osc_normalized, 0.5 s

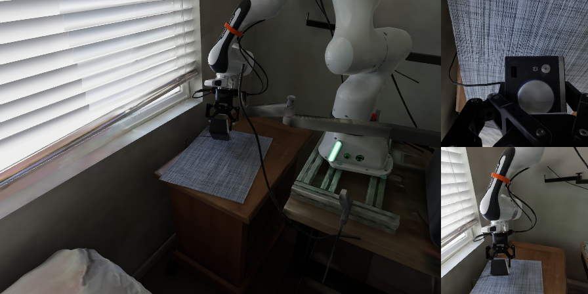R 468 -14 89, -13 41 -90, -95 -31 0, 77. Camera -48 865 685, 42 -71 -56, -86 -51 0

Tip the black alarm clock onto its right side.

[-0.005, 0.004, -0.045, 0.516, 0.166, -0.003, 0.15]
